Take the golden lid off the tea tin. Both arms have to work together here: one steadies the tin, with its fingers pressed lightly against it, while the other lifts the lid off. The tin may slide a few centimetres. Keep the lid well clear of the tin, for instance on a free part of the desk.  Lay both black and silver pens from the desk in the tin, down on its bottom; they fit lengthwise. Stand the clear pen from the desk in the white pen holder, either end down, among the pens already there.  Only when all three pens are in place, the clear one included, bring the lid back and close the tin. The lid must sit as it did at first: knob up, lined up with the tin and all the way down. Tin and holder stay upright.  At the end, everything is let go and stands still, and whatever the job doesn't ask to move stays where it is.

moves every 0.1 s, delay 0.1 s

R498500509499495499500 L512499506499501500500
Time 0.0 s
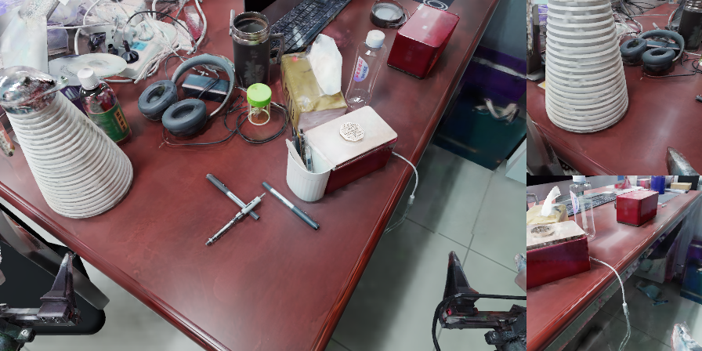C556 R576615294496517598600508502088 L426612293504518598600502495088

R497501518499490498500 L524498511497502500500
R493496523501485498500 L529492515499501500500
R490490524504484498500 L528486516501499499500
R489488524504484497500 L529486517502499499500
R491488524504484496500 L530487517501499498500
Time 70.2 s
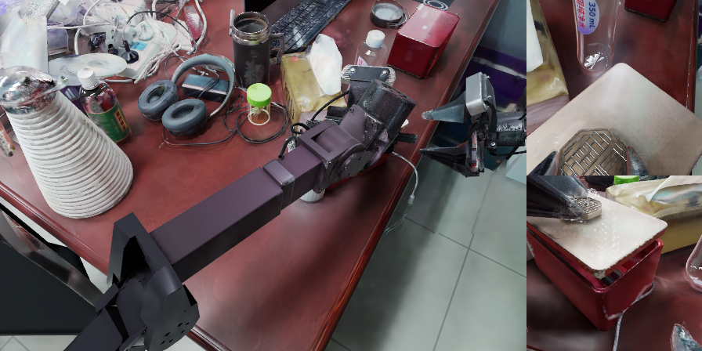C556 R572623356411539524528504596087 L544618358531555577594491468041

hold
L500497501
L500498501
L500498501
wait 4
L498504501500501500490
L497508501500503500490
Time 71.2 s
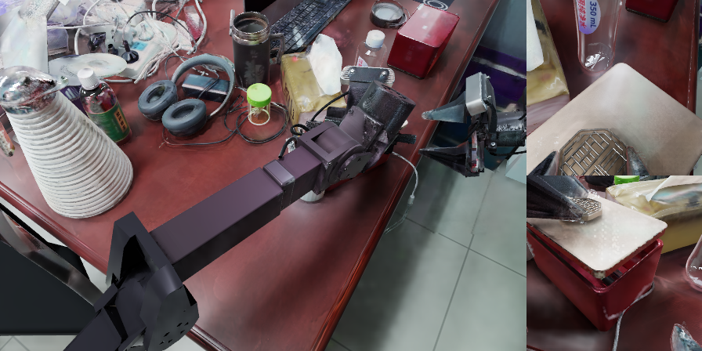C556 R572623356411539524528504596087 L544618358531555578594491468041

L498508500500503500490
L500505499
L499503497499502501490
L498503495
L499505496498502503490
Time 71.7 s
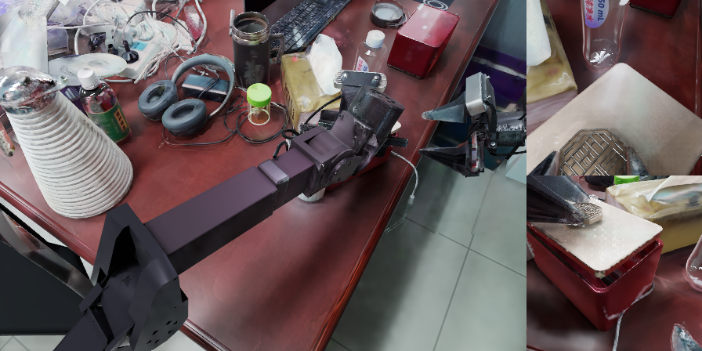C556 R572623356411539524528504596087 L541620358532555577594491467041

L501506498497501505490
L501508499497501505490
L499514499497501505490
L498516500498501504490
L497512503
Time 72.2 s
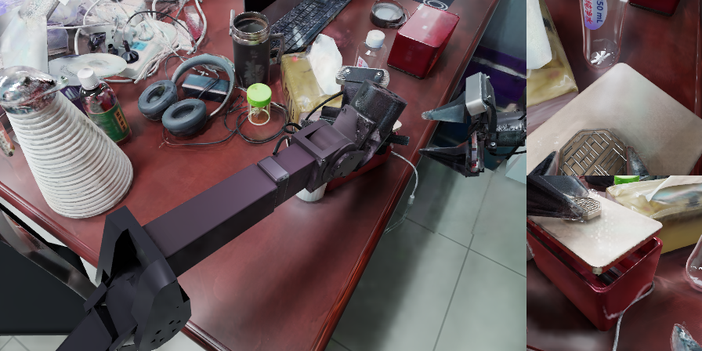C556 R572623356411539524528504596087 L541619358531557576594494467041

L499511502503501503490
L500512501506501504490
L502510498504500504490
L502506497
L501506497
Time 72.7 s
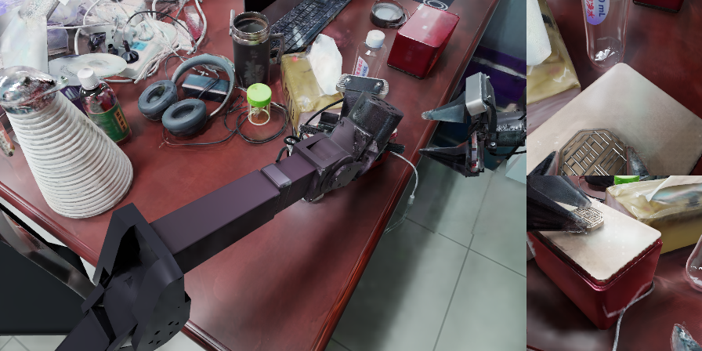C556 R572623356411539524528504596087 L541622358529554579594499466041

L501506498
L500506498
L501506498
L501506498
L501506498
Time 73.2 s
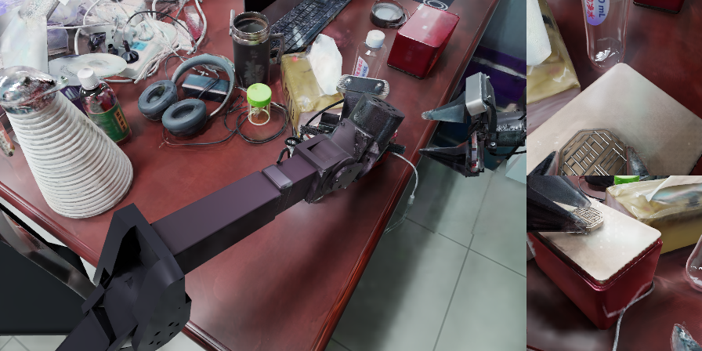C556 R572623356411539524528504596087 L541622358529553580594499467041

L501506498
L500506498
L500505498
L501505499
L501505499
L500505498
L500504499
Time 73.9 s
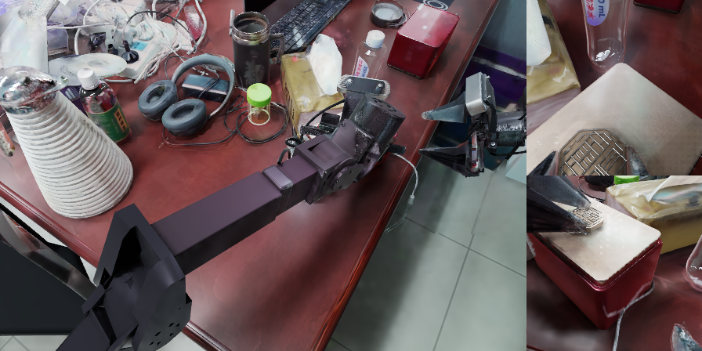C556 R572623356411539524528504596087 L541622358528553580594500467041

L501504499
L500504499
L500504499
L500503499
L500503499
L500503499
L500503499
L500503499
L500502499
L500502499
L500502500
L500502500
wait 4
L500501500501501500514
L500501500501501500513
L500500500500501500510
L500501498
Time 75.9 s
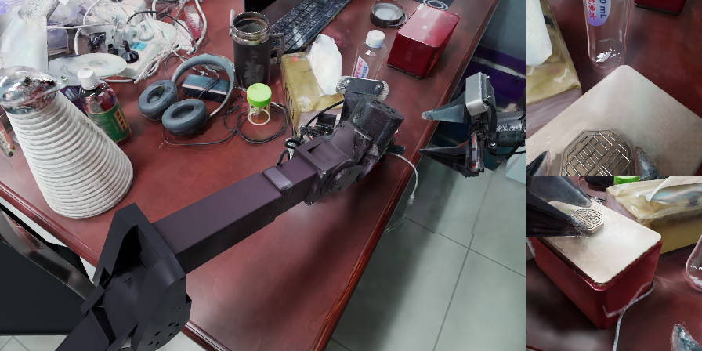C556 R572623356411539524528504596087 L541623359528552580594499467051

L500501498
L501501498
hold
L500490498
L500480498
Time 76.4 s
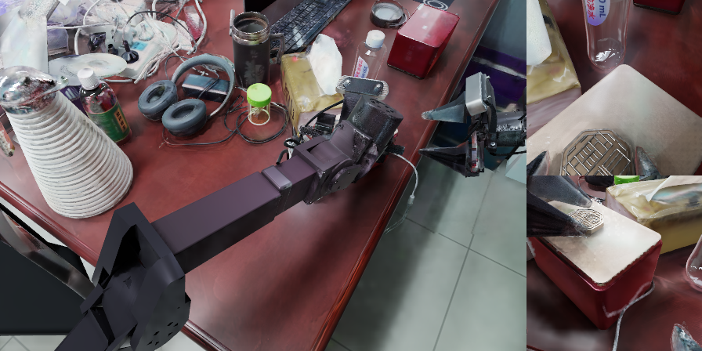C556 R572623356411539524528504596087 L541623358529554579594499466051

L497467490501499500511
L494454486504497498511
L493446486506496496514
L492443490508495494509
L492458500507494494505
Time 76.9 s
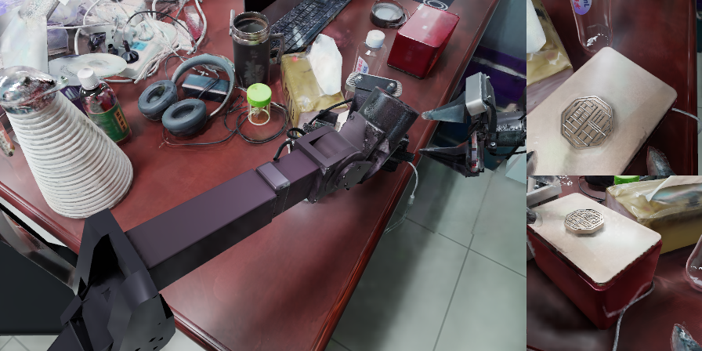C556 R572623356411539524528504596087 L541613348530559575592502461069

L493472507506494495500
L495479510506494495500
L496477510507494494500
L496476511507494494500
L496475511507494494500
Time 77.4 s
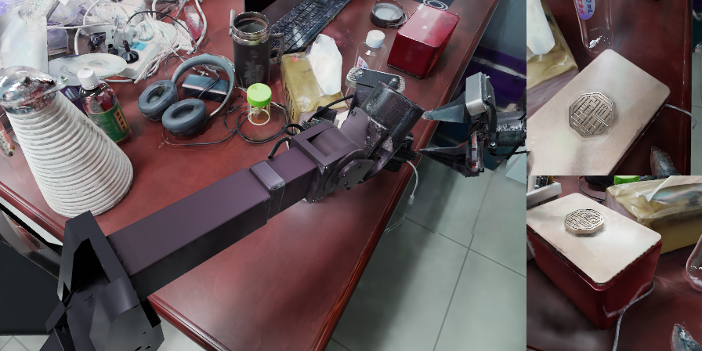C556 R572623356411539524528504596087 L540612348529559575593503462069

L498478508506496495500
L499486505504498496500
L499492503502499498500
L499497501
hold
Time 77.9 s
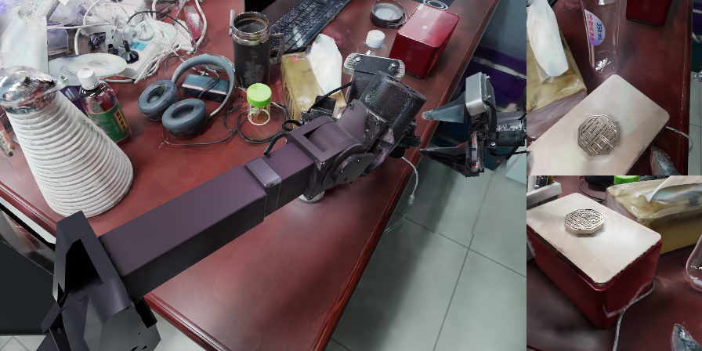C556 R572623356411539524528504596088 L539606350529554579594500465069

hold
hold
hold
hold
hold
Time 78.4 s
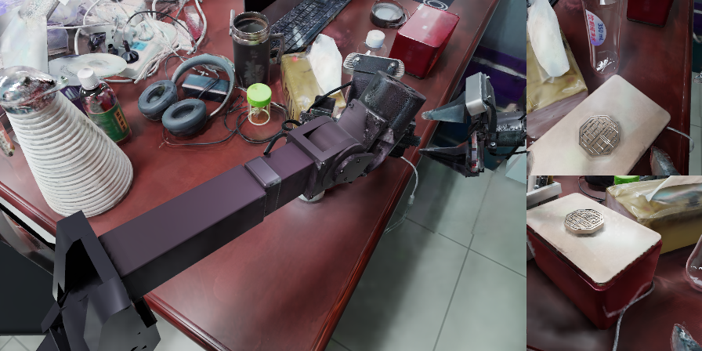C556 R572623356411539524528504596088 L539606350529554579594500466069

hold
hold
hold
hold
hold
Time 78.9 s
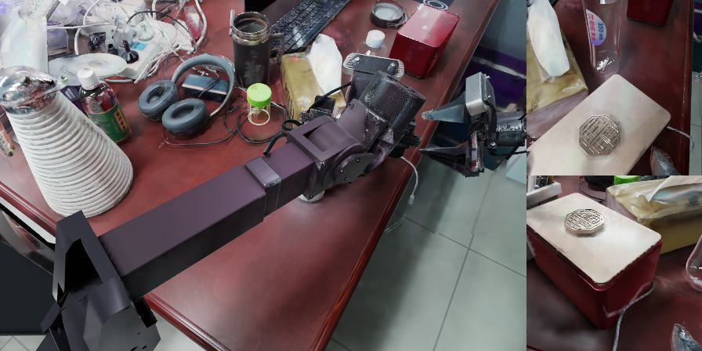C556 R572623356411539524528504596088 L539606350529554579594500466069

hold
hold
hold
hold
hold
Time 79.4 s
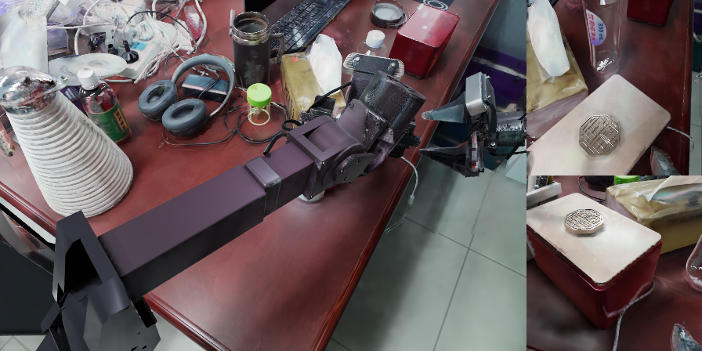C556 R572623356411539524528504596088 L539606350529554579594500466069

done
